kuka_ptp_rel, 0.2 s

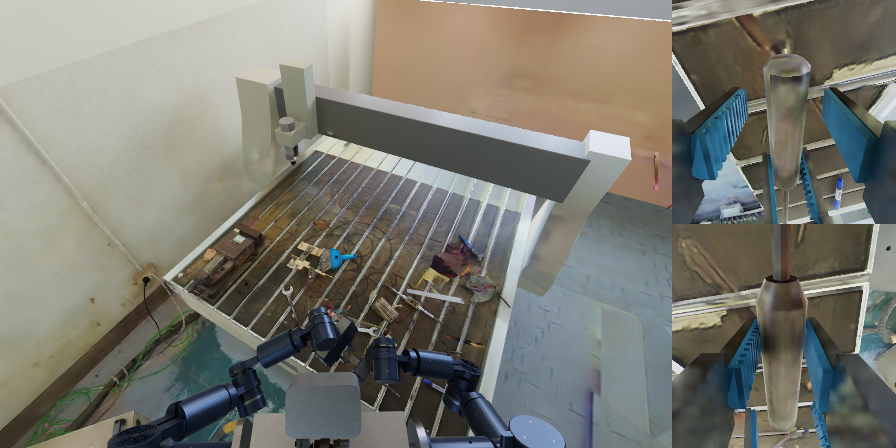R joints 143 -93 17 99 46 -101 37, 328 -99 87, 13 16 -98, -77 64 0, 23. L joints -126 -118 153 -70 -28 93 -122, 368 -45 97, -2 -29 -96, 75 -63 17, 43. Camera -72 -34 1257, 69 1 -72, -1 -100 -3

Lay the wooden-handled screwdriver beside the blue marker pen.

R: GRIP(0.0)
L: PTP_REL {A1 -0.54, A2 0.24, A3 -0.35, A4 -1.92, A5 -0.51, A6 1.82, A7 -0.68}
L: GRIP(42.3)
